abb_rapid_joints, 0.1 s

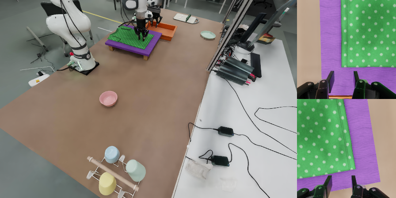R joints -46 -14 95 -134 19 136 -50, 327 -139 177, 3 2 -100, 100 -6 3, 40. L joints 35 -17 -85 -139 -32 139 58, 323 141 184, 1 -12 -99, -99 -12 1, 41. Camera 831 -1084 771, -21 54 -82, 89 45 6
T_ROB_R: MoveAbsJ [-46.0,-13.7,95.4,-134.5,19.2,136.2,-49.8], vmax, fine, tool0;
T_ROB_R: g_MoveTo 40.4;
T_ROB_L: MoveAbsJ [35.4,-17.2,-85.1,-138.7,-31.8,138.5,57.6], vmax, fine, tool0;
T_ROB_L: g_MoveTo 40.6;

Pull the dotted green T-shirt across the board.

T_ROB_R: MoveAbsJ [-61.6,-10.8,107.5,-130.8,22.7,136.1,-65.5], vmax, fine, tool0;
T_ROB_R: g_MoveTo 39.7;
T_ROB_L: MoveAbsJ [35.4,-17.2,-85.1,-138.7,-31.8,138.5,57.5], vmax, fine, tool0;
T_ROB_L: g_MoveTo 40.4;
